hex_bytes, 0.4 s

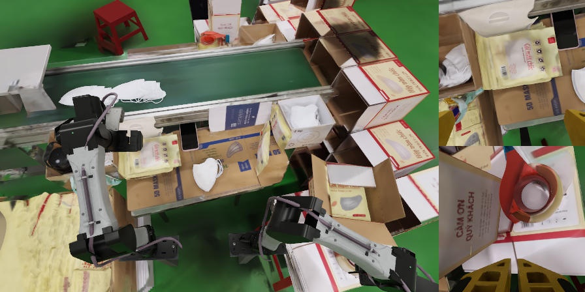R 445 790 77, 28 91 32, 3 32 -95, 4. L -305 648 397, -4 88 47, 100 2 4, 94. Camera 957, 1 86 51, 100 -1 0

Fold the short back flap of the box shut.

8B750B6C97198127CCF68800800800800800800000
